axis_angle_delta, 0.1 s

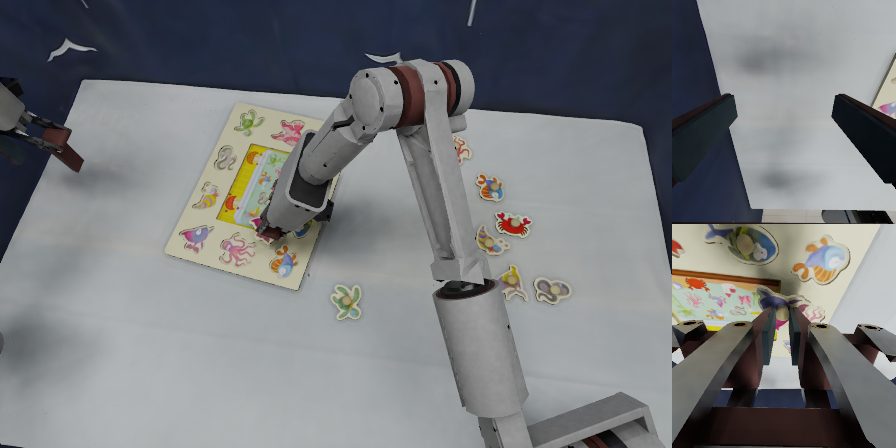R 440 93 61, 3 45 -89, -100 8 1, 12. L 476 405 110, 1 1 -100, -2 -100 -1, 78. Camera 225 -63 585, 39 10 -91, 13 -99 -5

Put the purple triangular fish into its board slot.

right position: -1.6 5.2 0.0; rotation: 0.15 -0.02 0.99 2.0; gripper: 0.0
left position: 0.1 -0.2 0.0; rotation: -0.72 -0.41 -0.57 0.2
